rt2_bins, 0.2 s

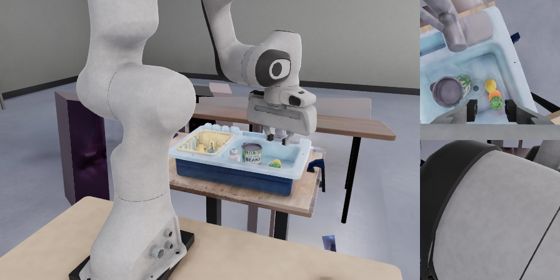R 368 -201 135, -1 -1 -100, -35 -94 1, 38. Camera -474 -352 467, 85 36 -37, 39 -92 -1

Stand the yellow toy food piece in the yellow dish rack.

0 128 128 114 128 128 128 126
